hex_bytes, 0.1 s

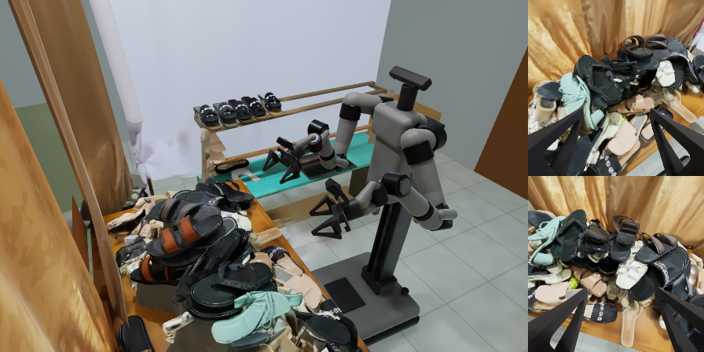R 34 658 972, -70 47 -54, -65 -8 76, 89. L 146 643 704, -90 44 1, 6 9 99, 89. Base. Camera 1056, 0 56 83, 100 0 0

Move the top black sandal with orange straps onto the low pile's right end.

80080080080080080001A80080080080080080002683A818800
